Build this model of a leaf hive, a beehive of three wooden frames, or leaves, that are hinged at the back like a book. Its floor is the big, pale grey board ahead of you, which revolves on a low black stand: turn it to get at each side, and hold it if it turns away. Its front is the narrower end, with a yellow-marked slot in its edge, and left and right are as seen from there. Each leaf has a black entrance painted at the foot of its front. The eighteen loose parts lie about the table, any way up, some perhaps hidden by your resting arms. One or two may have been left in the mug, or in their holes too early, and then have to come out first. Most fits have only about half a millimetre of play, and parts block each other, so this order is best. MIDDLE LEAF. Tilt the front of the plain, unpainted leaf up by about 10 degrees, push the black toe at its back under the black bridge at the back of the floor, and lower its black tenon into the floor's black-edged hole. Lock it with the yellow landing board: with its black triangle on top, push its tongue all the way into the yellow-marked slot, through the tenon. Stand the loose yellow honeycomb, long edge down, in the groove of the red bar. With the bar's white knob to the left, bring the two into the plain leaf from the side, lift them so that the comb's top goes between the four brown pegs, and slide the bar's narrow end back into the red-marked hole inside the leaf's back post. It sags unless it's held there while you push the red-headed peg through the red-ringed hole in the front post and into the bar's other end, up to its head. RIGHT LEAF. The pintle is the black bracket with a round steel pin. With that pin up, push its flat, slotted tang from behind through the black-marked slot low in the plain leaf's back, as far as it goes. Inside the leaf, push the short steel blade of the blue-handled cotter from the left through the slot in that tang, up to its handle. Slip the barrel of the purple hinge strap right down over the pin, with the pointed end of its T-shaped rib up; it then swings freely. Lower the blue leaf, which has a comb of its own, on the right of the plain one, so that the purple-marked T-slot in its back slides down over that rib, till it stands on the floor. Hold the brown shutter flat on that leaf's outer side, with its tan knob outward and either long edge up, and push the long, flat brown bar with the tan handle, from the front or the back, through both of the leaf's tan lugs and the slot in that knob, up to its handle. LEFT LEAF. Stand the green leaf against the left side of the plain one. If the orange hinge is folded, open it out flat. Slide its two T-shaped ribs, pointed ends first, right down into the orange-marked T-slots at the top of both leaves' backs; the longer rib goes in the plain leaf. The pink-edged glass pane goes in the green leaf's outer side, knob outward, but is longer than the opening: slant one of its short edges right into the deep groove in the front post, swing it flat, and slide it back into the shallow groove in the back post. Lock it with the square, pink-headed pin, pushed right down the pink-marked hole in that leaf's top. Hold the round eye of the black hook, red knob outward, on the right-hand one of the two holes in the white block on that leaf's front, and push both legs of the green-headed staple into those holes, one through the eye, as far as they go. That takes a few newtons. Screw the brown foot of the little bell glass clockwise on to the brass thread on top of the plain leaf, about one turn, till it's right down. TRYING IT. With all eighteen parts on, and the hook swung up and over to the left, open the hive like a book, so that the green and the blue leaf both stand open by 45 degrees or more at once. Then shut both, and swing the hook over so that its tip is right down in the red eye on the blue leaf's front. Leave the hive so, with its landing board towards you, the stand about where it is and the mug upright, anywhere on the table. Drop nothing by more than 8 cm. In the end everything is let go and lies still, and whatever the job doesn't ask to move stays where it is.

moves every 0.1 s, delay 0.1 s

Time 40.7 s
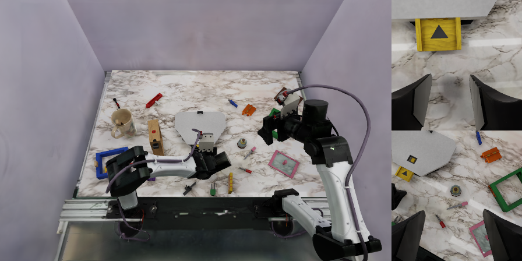C560 R566668352458556572586500550082 L512729343504569572600496499052

L486502487
L486501487
L486500487
L485499488
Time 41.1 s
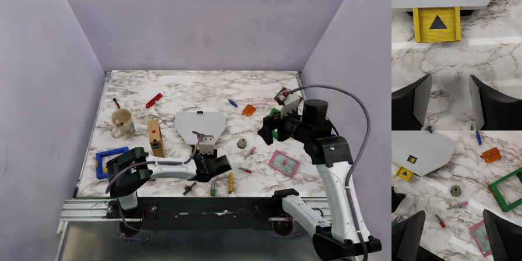C560 R566668352458556572586500550082 L512730340504570572600496499052

L485499487
L485499488
L485499489
L485500488500498502500
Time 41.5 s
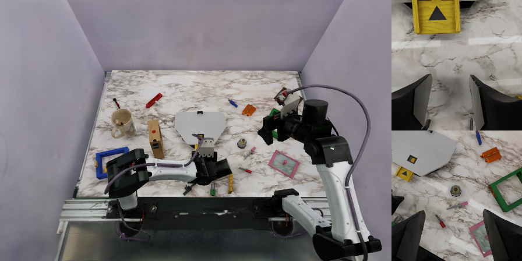C560 R566668352458556572586500550082 L512730337504570571600496498052

L485500488500498502500
L485500488500498502500
L484499491500498502500
L484499495500498502500
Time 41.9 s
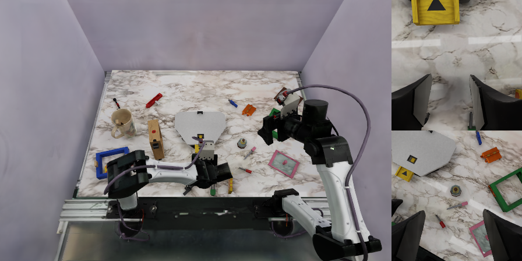C560 R566668352458556572586500550082 L512730335504570571600496499052

L484499497501498502500
L485499498
L485499498
L486499497
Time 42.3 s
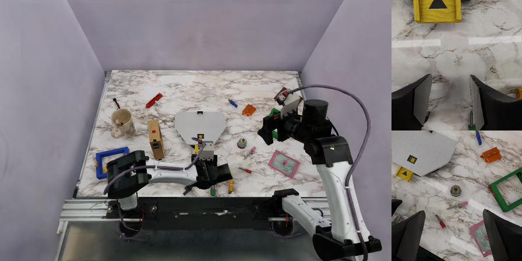C560 R566668352458556572586500550082 L511730335503570572600496499052

L488499497
L493499498
L496500499
L498501500
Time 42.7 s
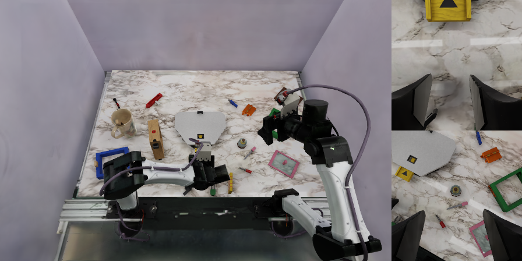C560 R566668352458556572586500550082 L509730334502569572600497500052

hold
hold
hold
L501502510499500500530
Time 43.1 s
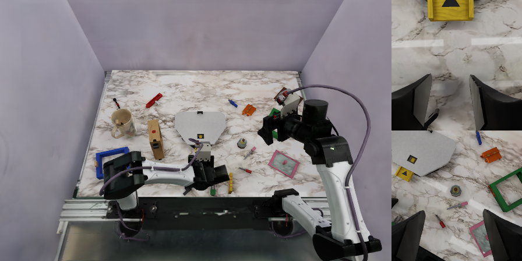C560 R566668352458556572586500550082 L508730334501569572600498500052

L501503519499499501530
L502504527499499501522
L503505528
L507506525
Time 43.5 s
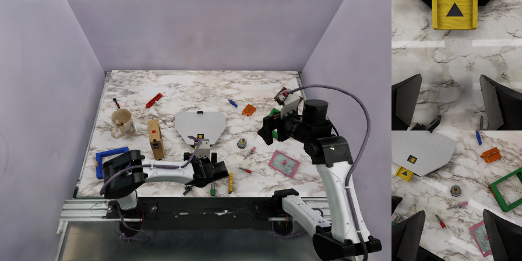C560 R566668352458556572586500550082 L506729339499569573600498503081

L510507515497502500500
L511508513497502500500
L512507511496502499500
L513506513496502498500
